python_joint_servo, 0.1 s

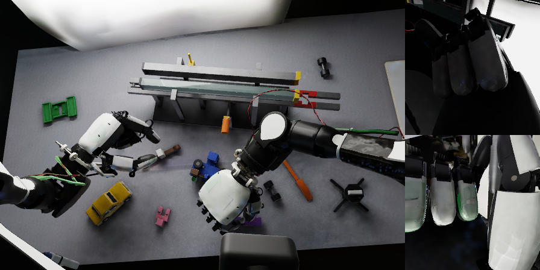R joints -27 -89 74 -112 65 23, 181 22 49, -73 -47 -49, 54 -84 -1, 11, tips 48 90 66, 49 55 71, 23 76 8, 36 74 -7, 49 74 -22. L joints 88 -50 60 -10 -87 4, 316 219 136, -10 -99 -10, 99 -11 12, 24, tips 27 -104 63, 26 -54 66, 13 -81 3, 28 -79 -10, 44 -78 -23. Camera 142 22 852, 28 12 -95, 7 -99 -11
right.servo_j([-0.477, -1.547, 1.294, -1.955, 1.136, 0.406])
right.gripper.move(0.011)
right.move_thumb(0.048, 0.090, 0.066)
right.move_index(0.049, 0.055, 0.071)
right.move_middle(0.023, 0.076, 0.008)
right.move_ring(0.036, 0.074, -0.007)
right.move_little(0.049, 0.074, -0.022)
left.servo_j([1.536, -0.870, 1.047, -0.176, -1.518, 0.065])
left.gripper.move(0.024)
left.move_thumb(0.027, -0.104, 0.063)
left.move_index(0.026, -0.054, 0.066)
left.move_middle(0.013, -0.081, 0.003)
left.move_ring(0.028, -0.079, -0.010)
left.move_little(0.044, -0.078, -0.023)

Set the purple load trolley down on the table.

right.servo_j([-0.479, -1.544, 1.290, -1.951, 1.128, 0.403])
right.gripper.move(0.028)
right.move_thumb(0.048, 0.091, 0.066)
left.gripper.move(0.030)
left.move_index(0.026, -0.055, 0.065)
